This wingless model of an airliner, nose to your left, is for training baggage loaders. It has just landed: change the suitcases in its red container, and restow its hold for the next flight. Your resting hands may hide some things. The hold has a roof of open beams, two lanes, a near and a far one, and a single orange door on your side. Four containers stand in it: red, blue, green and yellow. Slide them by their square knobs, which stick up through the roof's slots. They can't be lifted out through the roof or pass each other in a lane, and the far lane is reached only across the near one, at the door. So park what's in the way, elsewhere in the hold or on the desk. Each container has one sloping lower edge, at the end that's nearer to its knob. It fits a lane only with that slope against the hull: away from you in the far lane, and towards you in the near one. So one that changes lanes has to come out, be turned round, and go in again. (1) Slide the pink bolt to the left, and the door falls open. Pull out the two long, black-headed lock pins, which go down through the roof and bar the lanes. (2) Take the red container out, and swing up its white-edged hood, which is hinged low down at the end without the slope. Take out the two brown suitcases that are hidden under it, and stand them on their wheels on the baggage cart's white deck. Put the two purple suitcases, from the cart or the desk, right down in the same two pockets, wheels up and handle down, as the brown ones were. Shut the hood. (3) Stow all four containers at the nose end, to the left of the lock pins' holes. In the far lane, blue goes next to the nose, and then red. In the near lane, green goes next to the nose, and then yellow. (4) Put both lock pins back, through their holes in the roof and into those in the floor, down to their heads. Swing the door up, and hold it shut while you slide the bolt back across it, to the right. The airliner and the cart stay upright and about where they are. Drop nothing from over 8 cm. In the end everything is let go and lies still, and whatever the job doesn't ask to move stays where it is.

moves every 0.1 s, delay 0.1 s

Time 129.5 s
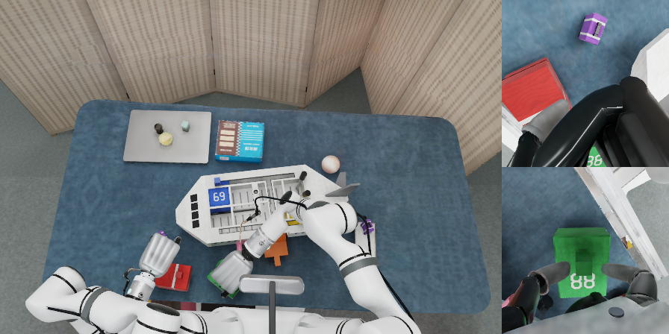C567 R491810292497600495437494423034e549715311 L444800311513596523550474582034e402727277

R501508500500500500463
R501502499500500500463
R500500500500500501487
R500500500500501500487
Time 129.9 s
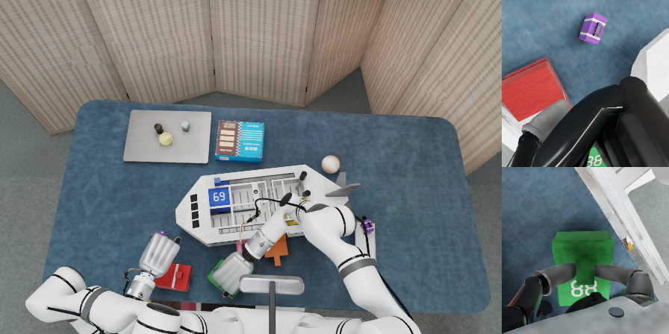C567 R491813292497600495437494423017e549718310 L444800311513596523550474582034e402727277

R499500500500501500487
hold
hold
hold
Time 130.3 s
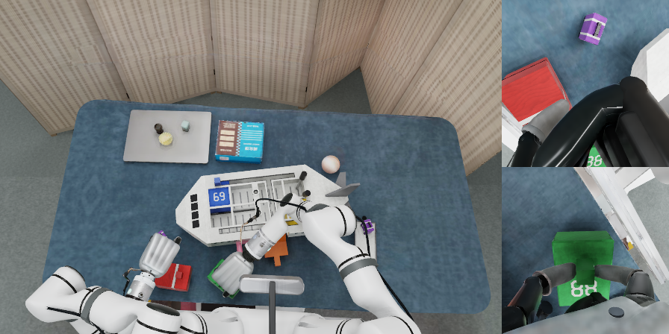C567 R491813292497600495437494423017e550718311 L444800311513596523550474582034e402727277

hold
R502491501499501501490
R504482501499503501490
R525479503492509508490
R545481505484514514490
R562487505481517516490
